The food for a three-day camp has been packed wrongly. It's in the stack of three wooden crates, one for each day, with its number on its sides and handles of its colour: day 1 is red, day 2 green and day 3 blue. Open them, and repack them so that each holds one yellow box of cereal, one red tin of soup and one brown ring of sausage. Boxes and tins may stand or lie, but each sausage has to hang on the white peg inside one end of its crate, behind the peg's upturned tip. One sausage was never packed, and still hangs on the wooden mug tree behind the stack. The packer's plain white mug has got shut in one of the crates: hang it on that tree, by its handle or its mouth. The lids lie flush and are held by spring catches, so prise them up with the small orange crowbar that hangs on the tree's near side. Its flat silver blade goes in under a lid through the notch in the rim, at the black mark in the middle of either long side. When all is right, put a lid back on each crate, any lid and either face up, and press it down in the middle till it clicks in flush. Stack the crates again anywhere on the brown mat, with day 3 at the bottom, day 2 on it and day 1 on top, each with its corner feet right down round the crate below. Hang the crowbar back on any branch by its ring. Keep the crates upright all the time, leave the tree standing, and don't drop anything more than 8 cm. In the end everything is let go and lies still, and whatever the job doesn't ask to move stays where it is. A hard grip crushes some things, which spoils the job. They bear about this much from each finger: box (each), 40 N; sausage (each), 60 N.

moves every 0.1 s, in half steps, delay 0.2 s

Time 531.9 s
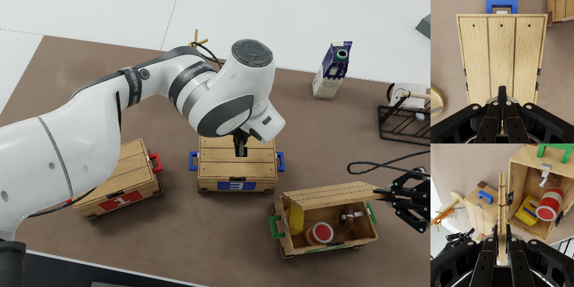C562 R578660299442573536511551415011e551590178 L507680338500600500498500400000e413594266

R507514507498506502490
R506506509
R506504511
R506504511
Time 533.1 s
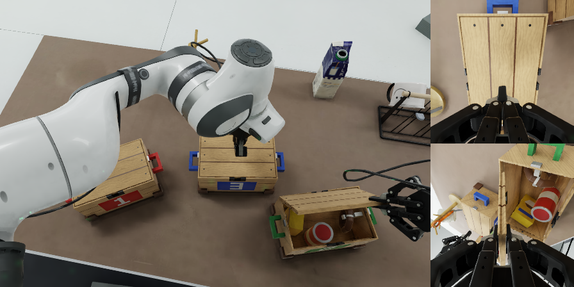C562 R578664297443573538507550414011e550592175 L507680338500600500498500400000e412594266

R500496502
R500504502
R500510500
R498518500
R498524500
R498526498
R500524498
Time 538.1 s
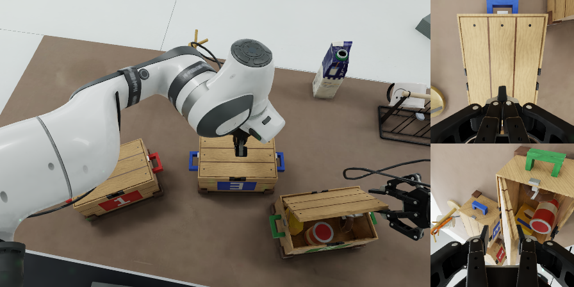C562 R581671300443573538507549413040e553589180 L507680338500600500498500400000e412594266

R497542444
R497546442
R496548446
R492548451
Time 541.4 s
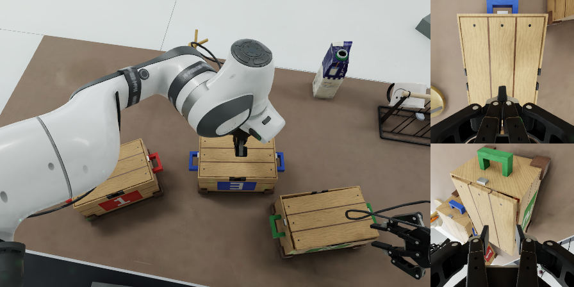C562 R582681282443573538507550414040e546596170 L507680338500600500498500400000e412594266

R447494478464510450463
R424484468451514426480
R412478458445516409500
R408478449442516401500
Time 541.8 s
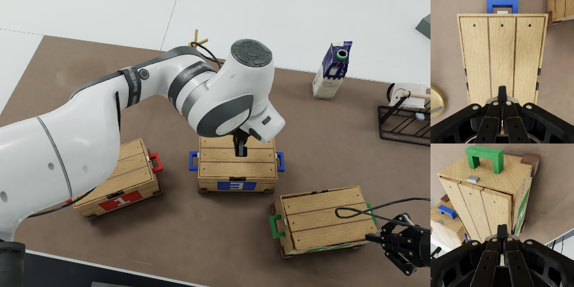C562 R578682280451583528510537408001e543599168 L507680338500600500498500400000e412594266

R438510455458514423500
R468542470472512448500
R497560482485508474500
R510566488490506490500
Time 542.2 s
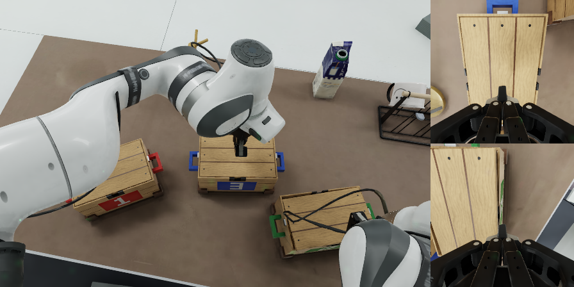C562 R564681275492599506514507401000e532613158 L507680338500600500498500400000e412594266

R515546495495504497500
R510532500
R503520504
R499514506
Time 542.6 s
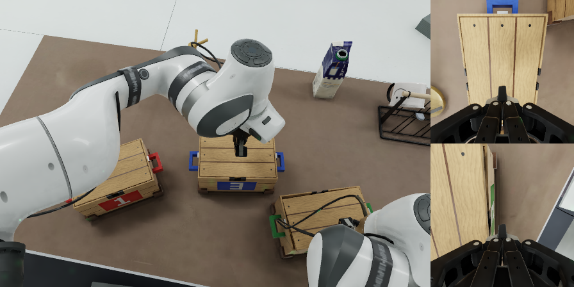C562 R564688272500600501513500401000e529617158 L507680338500600500498500400000e412594266

R499514506
R499512506
R501510504
R501504504
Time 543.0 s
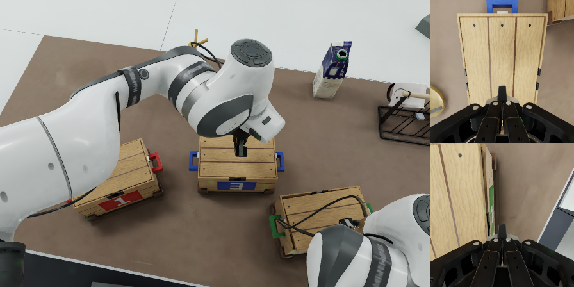C562 R564689273500600500512500401000e528617158 L507680338500600500498500400000e412594266

hold
hold
hold
hold
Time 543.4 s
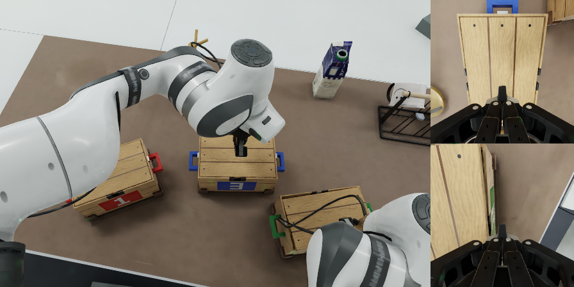C562 R565690273500600500511500401000e527617160 L507680338500600500498500400000e412594266

R497498505
R496500511
R495500515
R496500519
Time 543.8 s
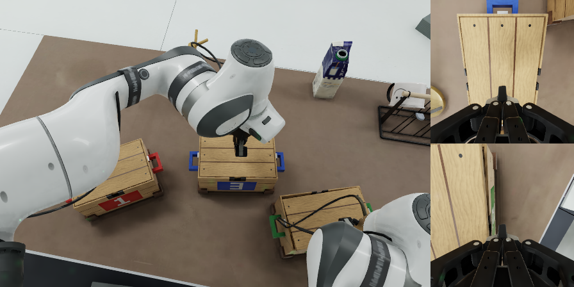C562 R565690273499600500512501401000e527617160 L507680338500600500498500400000e412594266

R494498520
R494496522
R492496522
R492496522
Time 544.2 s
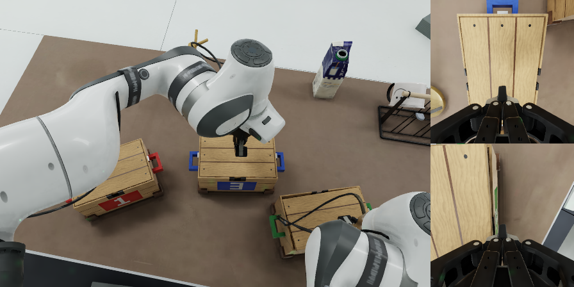C562 R565690275500600501512501401000e527617161 L507680338500600500498500400000e412594266

R492496520
R493496518
R495496515
R494496513
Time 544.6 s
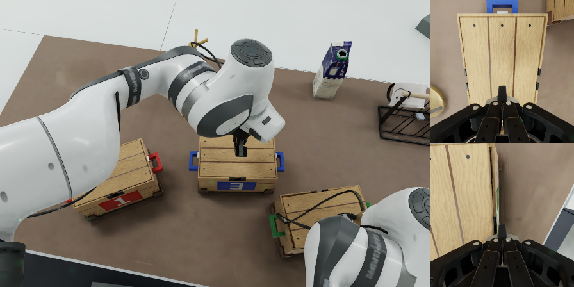C562 R564690276500600501512501401000e527616162 L507680338500600500498500400000e412594266

R497494505
R498494498
R497494494
R497496494
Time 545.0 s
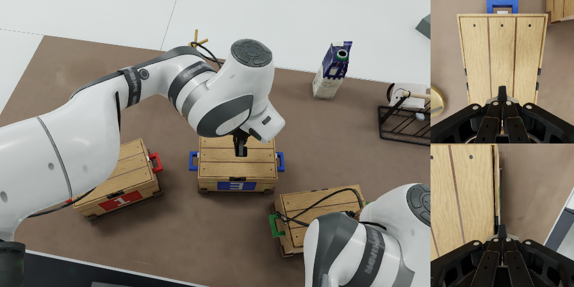C562 R564691277499600500512500401000e527615164 L507680338500600500498500400000e412594266

R497496494
R497496494
R497496494
R497496494
R499496494
R499496494
R499496494
R499496494
R499496494
R501498494
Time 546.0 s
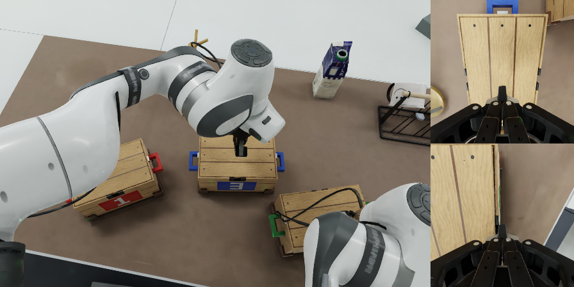C562 R564690277499600500512500401000e527615164 L507680338500600500498500400000e412594266

R503500493
R505502493
R505502493
R505502493
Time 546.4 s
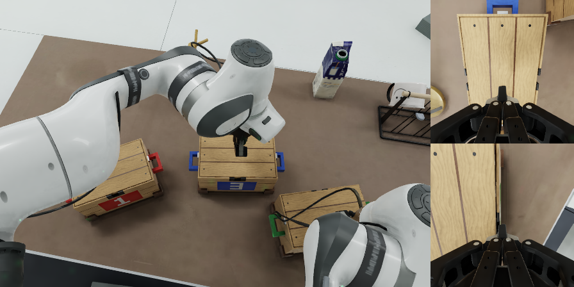C562 R563690277499600501513501401000e527615163 L507680338500600500498500400000e412594266

R505500495
R507496497
R507486505
R505476513
R501474538
R498472562
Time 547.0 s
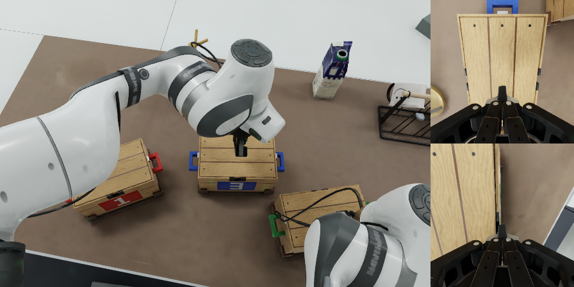C562 R563689277498600501512501401000e527614163 L507680338500600500498500400000e412594266

R496480582
R494492597493500497500
R494502595492500500500
R493508589492500502500
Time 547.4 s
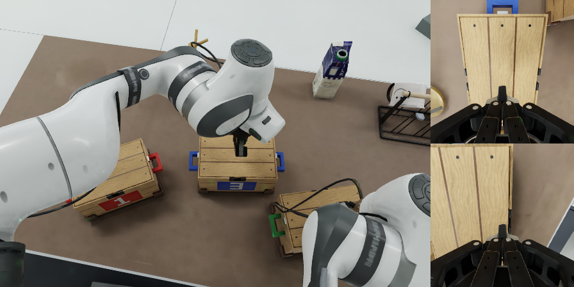C562 R563685283500600503512503401000e526614167 L507680338500600500498500400000e412594266

R495510568494500503500
R495510550
R494512534
R497514525
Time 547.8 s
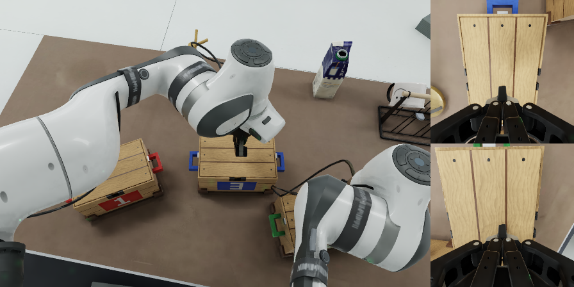C562 R562686292501600501511501401000e525610178 L507680338500600500498500400000e412594266

R496514521
R498516521
R500516520
R500518520
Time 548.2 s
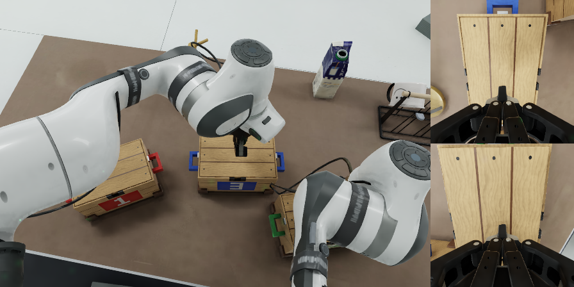C562 R562688294500600500511500401000e526608179 L507680338500600500498500400000e412594266

R502518520
R501518518e521474522
R501518518e521474522
R501518518
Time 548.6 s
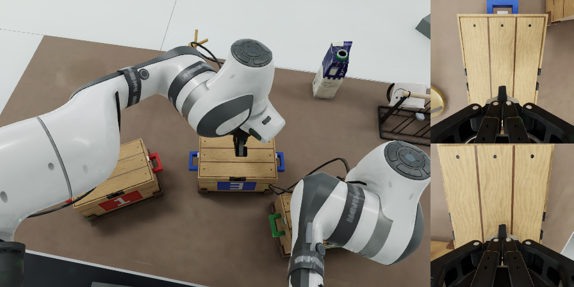C562 R562689294501600500512500401000e526608180 L507680338500600500498500400000e412594266

R501518516
R501516514
R501514514
R501512514
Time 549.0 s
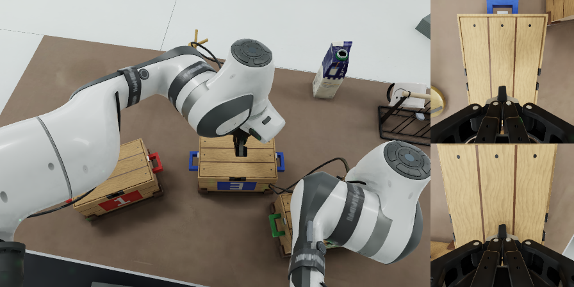C562 R562689294501600500512500401000e527607180 L507680338500600500498500400000e412594266

R501512514
R502510512
R502508510
R503502506
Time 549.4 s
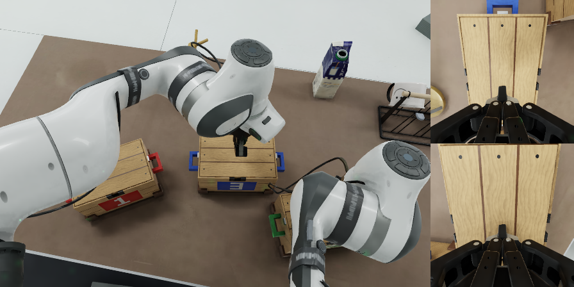C562 R561690295501600501512501401000e527606181 L507680338500600500498500400000e412594266

R503502506
R503502504
R503502504
R503502504
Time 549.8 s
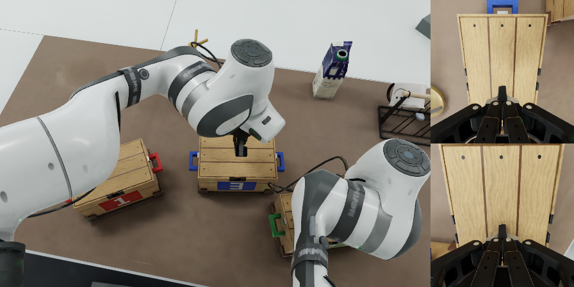C562 R561691296500600500512500401000e528605182 L507680338500600500498500400000e412594266

R503502504
R503502504
R503502504
R503502504
R503502504
R503476504500498500540 L500502500500500500540
R503448504500498500540 L500502500500500500540
R513432506502466498540 L500502500500500500540
R519424504502436498540 L500502500500500500540
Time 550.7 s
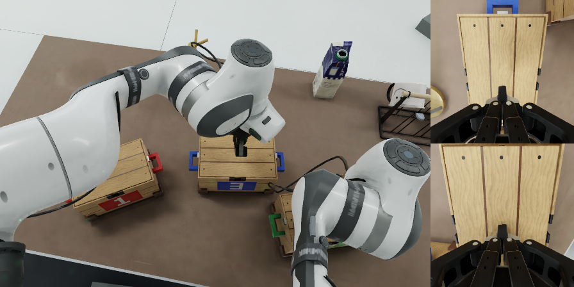C562 R562690296500600500512500401009e529605182 L507680338500600500498500400007e412594266

R525442501502402500540 L513504475500498498540
R526466497500384500540 L527506452501496496540
R528486499500374500527 L547510409500492490536
R531498500502370500514e584442484 L563516372499488486523
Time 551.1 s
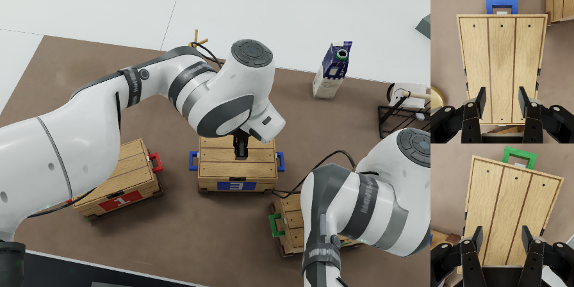C562 R567682297504600502541500409063e532602181 L508680337500600500498500400055e413594265

R532504498502370502500e588444481 L566516347499486484511
R534506495504370501500 L560514336501484484500
R533508493505370503500 L554510337503484483500
R534508495505368503500 L548508338503484483500
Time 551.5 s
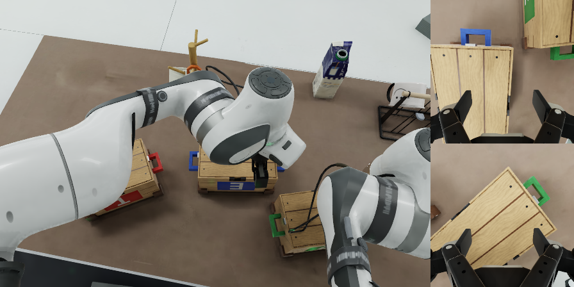C562 R573681299504600505588499452083e541595181 L520683321506600499503499400084e414593262

R536506495507368503500 L537524358503486485500
R534504497507370503500 L528538380502486487500
R536504497507370505500 L508552425502490491500
R534504497505370505500e585470508 L493558463501492496500
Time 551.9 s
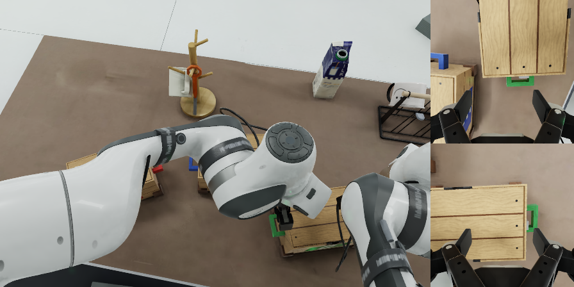C562 R579683299498600508599500516083e552589180 L532685298514599501509500400084e414591255

R534504497505370505500e587470516 L484542489
R535504499505370507500 L484526499
R533504502504368509500 L488512502
R534500506504368509500 L490506502
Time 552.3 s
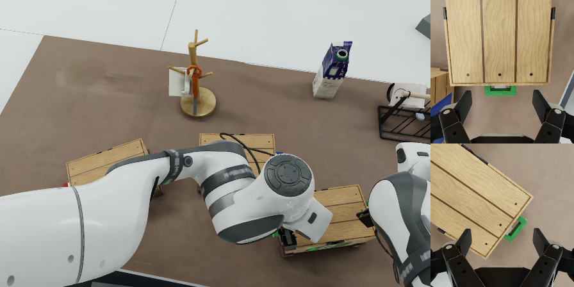C562 R586684299491599507568501573083e563585182 L533692291517599501512499401084e414590253

R530510508502382508500 L490504502
R525522505500396508500 L490504502
R513536504499430506500 L490504502
R502544500497458505500 L490502502
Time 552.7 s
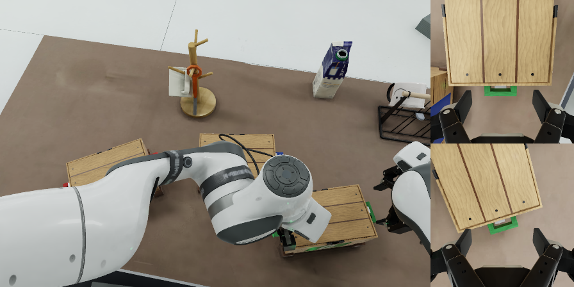C562 R592687300486599502512499599083e572582188 L533693291517599501512499401084e414590254

R498528500498478502500 L492498502
R498510500500486502500 L492494502
R498496498502490502500 L494492499
R500486498502492502500 L494494499
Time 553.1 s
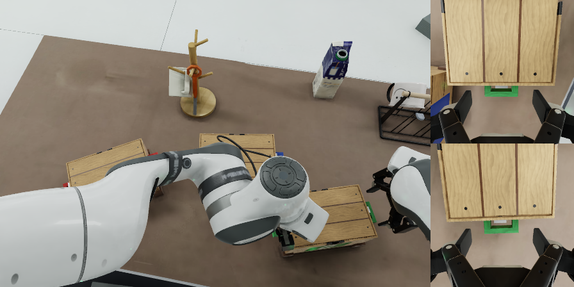C562 R593694300483599497491501600083e577581194 L532694291517599501513499401084e414590254

R500484498502494502500 L496496499
R500484498502494502500
R502486498
R501486496
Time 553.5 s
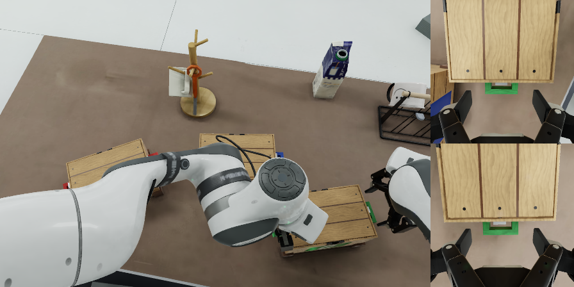C562 R593695300483598497489501599083e577581195 L531693291517599502513500401084e414590253

R499490494
R498492492
R498494492
R499496494
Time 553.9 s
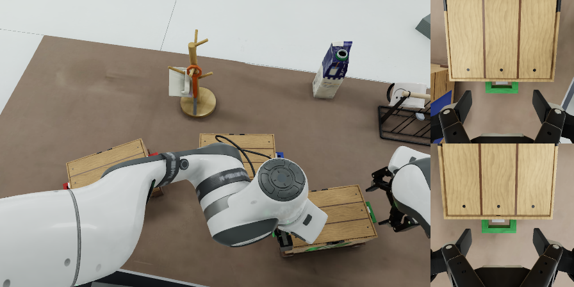C562 R593694301482598498487500599083e578581195 L531693291517599502513500401084e413590253

R499498496
hold
R500504498
R500504498
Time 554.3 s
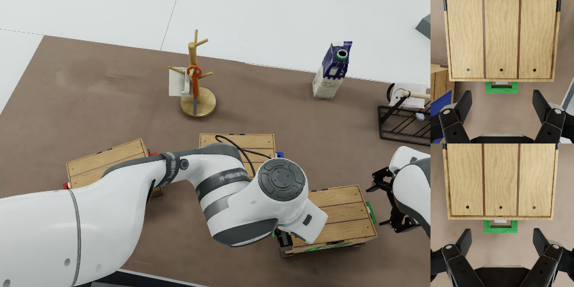C562 R593693300482598498487500599083e577581194 L531693291517599502513500401084e413590253

R500504498
R500504498
R500504498
R500504498
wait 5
R500516502 L502518502
R500534502 L502534502
R500550502 L502550502
R499562506 L503560504500502498500
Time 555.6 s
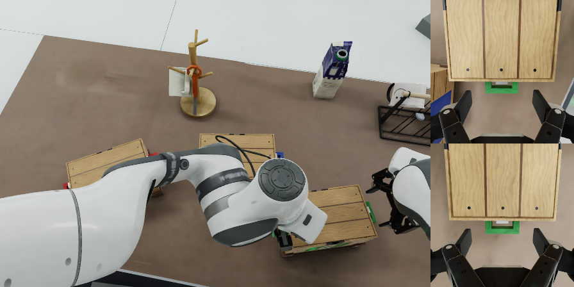C562 R593693299482598497487501599083e577581194 L531694291517599502513500401084e414590253

R496564509 L502560502
R494562511 L502554502
R492546514 L501536504
R492530514 L499518504
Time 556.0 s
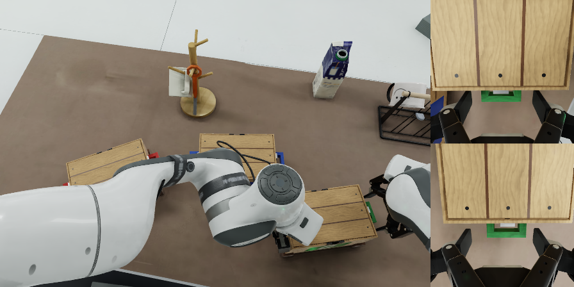C562 R594700298483599497488501599083e578581195 L531702291516599501512499401084e416592256

R493516516 L499504506
R492508514 L497498507
R492506514 L497498507
R492506514 L497498507
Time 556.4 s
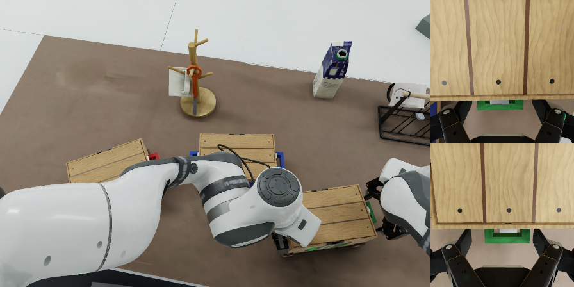C562 R594704298483599497488501599083e579581198 L532706291516599501511499401084e418593257

R494506511 L497498505
R496504509 L494498501
R497500507 L496498499
R497498507 L495498497
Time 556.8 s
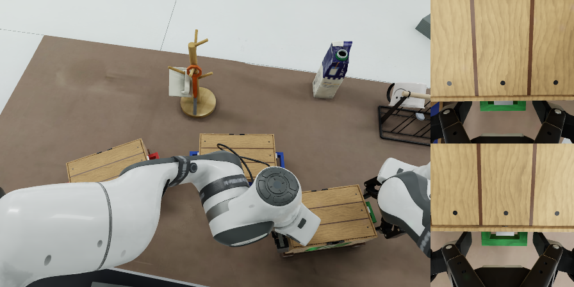C562 R593705299484599497487501599083e580581199 L532706292517599501512499401084e418593257

R499496504 L495496497
R498496502 L496496499
L496494499
L496496501
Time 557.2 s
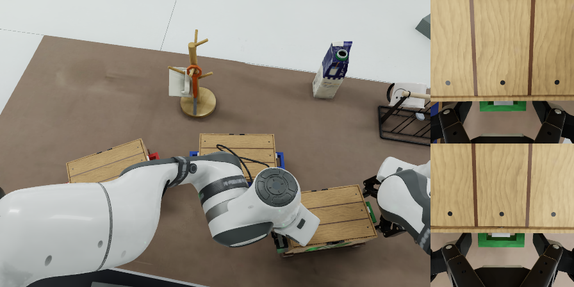C562 R593705300483598498487500599083e580581200 L532706291517598501512499401084e417593257

hold
hold
hold
hold
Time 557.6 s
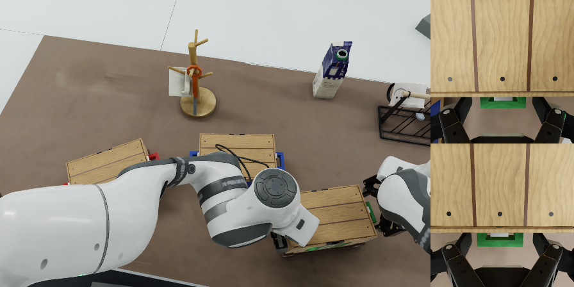C562 R593705300483598498487500599083e580581200 L531705292517598502512500401084e417592257

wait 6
R502498500500502498460 L502500500500500500460
R502498500500502498460 L502500500500500500460
R502498500500502498460 L502500500500500500460
R502498500500502498460 L502500500500500500460
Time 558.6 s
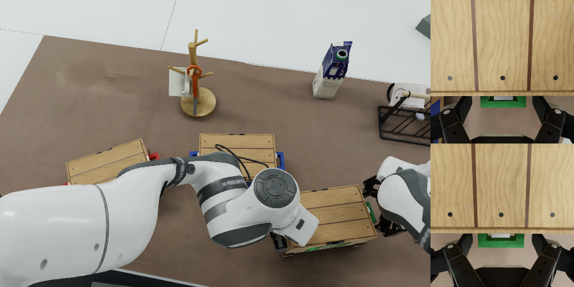C562 R593705300482598497487500599072e580581200 L531705292517598502512500401077e417592257

R502498500500502498460 L502500500500500500460
R502498500502502498460 L502500500500500500460
R502498500500502498460 L502500500500500500460
hold
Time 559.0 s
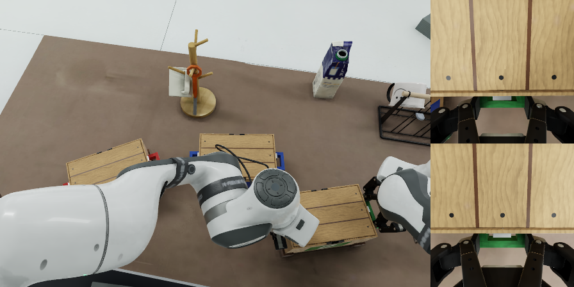C562 R593705300482598497487500599057e580581200 L531705291517598502512500401058e417592257

hold
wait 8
R502476500 L502480500
R500456500 L502458500
R485418499 L486418501
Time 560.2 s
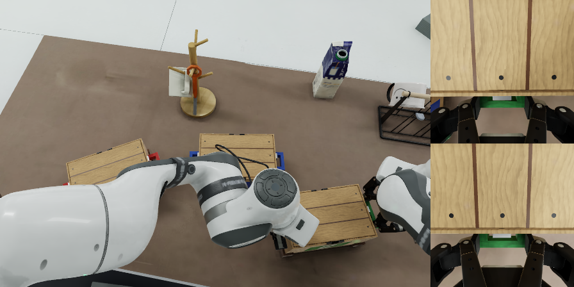C562 R593705300483599497488501599057e580581200 L531705291517598502512500401058e417592256

R467384498 L469382500
R449358498 L451350497
R436348494 L436334494
R419354504503500504490 L422336505497502496490
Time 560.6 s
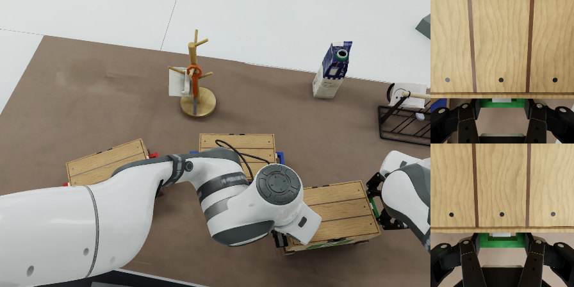C562 R592696300484599497489501599057e578581195 L530698292516599503512501401058e414590254

R409366514 L409346516
R395400539503502506490 L397380545497506496490
R386428563502502508490 L389410569497506494490
R382460584500504508490 L383444592497506494490
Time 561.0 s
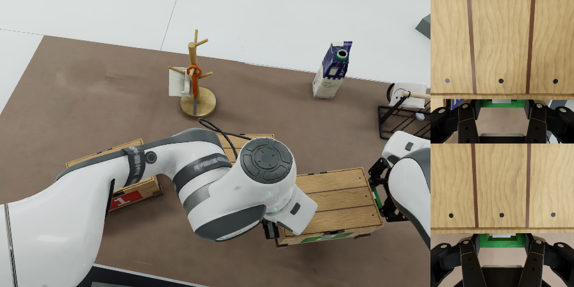C562 R582675301486599498491501600057e573582187 L520677294515599503510502401058e404585244

R381482599498502511490 L384466604495506493490
R381494609498500513490 L385476610493504493490
R384500614498500513490 L388480616495504493490
R387500618498498511490 L390480615494504491490
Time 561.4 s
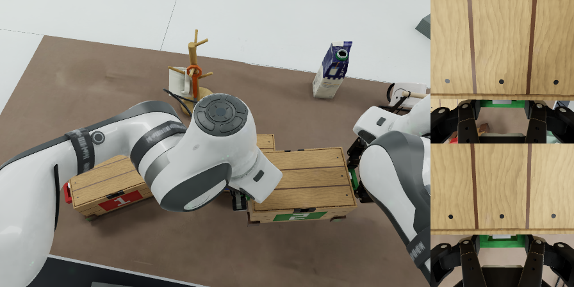C562 R568667308488599500497499600057e572582189 L506669306514599503505503400058e397583239

R388496618498498509490 L392480613494504491490
R390500613498498509490 L395484608494504491490
R394506613498498509490 L398486605494504491490
R423526586497496507490 L427506577495502493490
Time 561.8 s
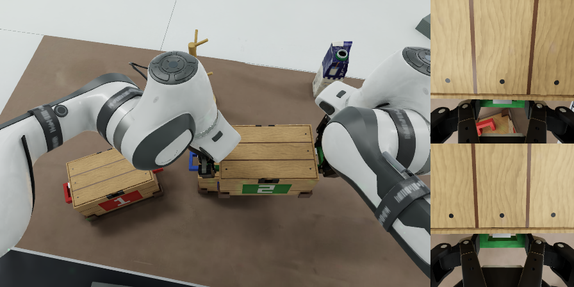C562 R550666325486599501504499600057e577582206 L487669326514599502499502400058e395583240

R453546564499494506490 L455524552495502493490
R481548540499494506490 L485526525495500493490
R499542527499494504490 L502524512496500491490
R504528520500494502490 L507512505498500490490
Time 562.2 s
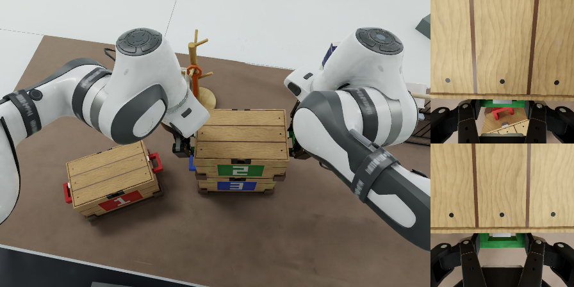C562 R538668334485599501505500600057e580584219 L476670337513599501498502400058e394583243

R501518516502494502490 L505502503498500490490
R501512514502494502490 L504496501498500490490
R501510514503494504490 L504494501498500490490
R501510514503494504490 L502494502498500490490
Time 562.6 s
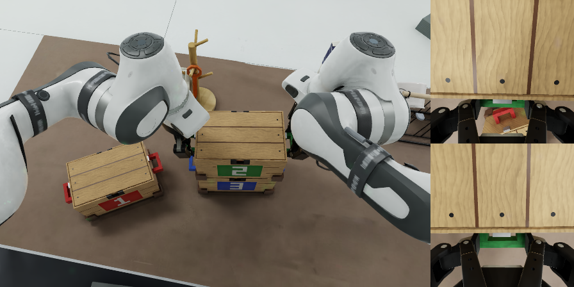C562 R538673336484599500505501600057e581585222 L475675338513599500498500400058e395584245

R500510512503494504490 L502494502498500490490
R500510512503494504490 L504494501498500490490
R500510512503494504490 L502492500498500492490
R500508510502494502490 L502492498499500494490
R500506508500494502490 L501490496
